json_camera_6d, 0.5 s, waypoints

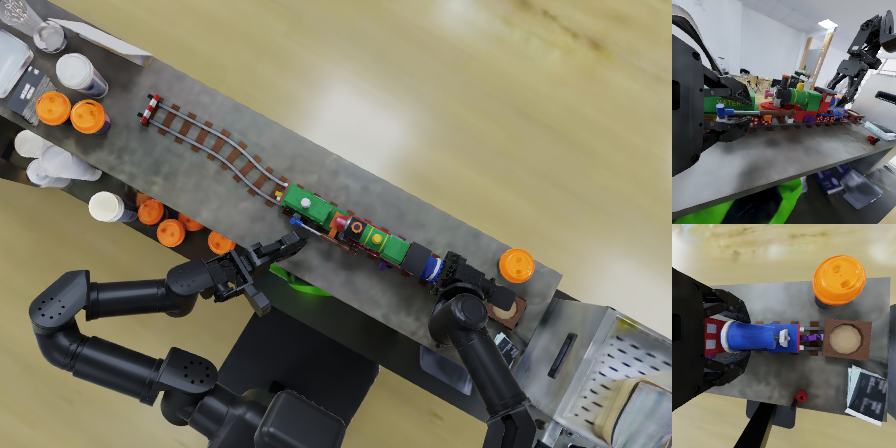R 268 126 1342, -5 3 100, -43 90 -4, 54. L -83 38 1348, 81 -38 45, -22 51 83, 24. Camera 1438, 0 -8 -100
{"right": {"position": [0.268, 0.126, 1.342], "rotation": [0.901, 0.433, 0.030, -0.432, 0.901, -0.044], "gripper": 0.054}, "left": {"position": [-0.083, 0.038, 1.348], "rotation": [0.545, 0.771, -0.328, -0.223, 0.511, 0.830], "gripper": 0.024}}

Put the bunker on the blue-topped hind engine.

{"right": {"position": [0.275, 0.130, 1.342], "rotation": [0.902, 0.431, 0.029, -0.430, 0.902, -0.044], "gripper": 0.013}, "left": {"position": [-0.083, 0.038, 1.349], "rotation": [0.545, 0.771, -0.329, -0.223, 0.511, 0.830], "gripper": 0.024}}
